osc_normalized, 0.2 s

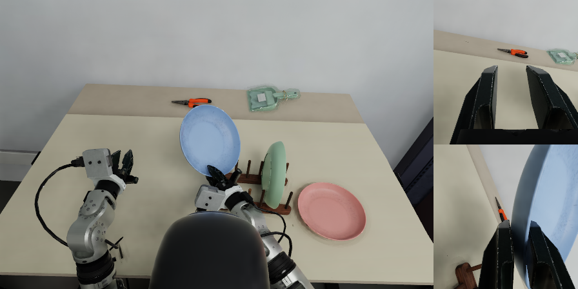R 395 32 160, 79 61 -3, 30 -34 89, 10. L 381 235 219, 100 -3 -5, -2 -97 22, 25. Camera -66 2 731, 70 2 -72, 6 -100 3

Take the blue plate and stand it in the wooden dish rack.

[-0.012, -0.057, 0.039, 0.185, 0.104, 0.021, 1.00, -0.001, -0.003, 0.002, -0.004, -0.008, -0.002, 0.44]
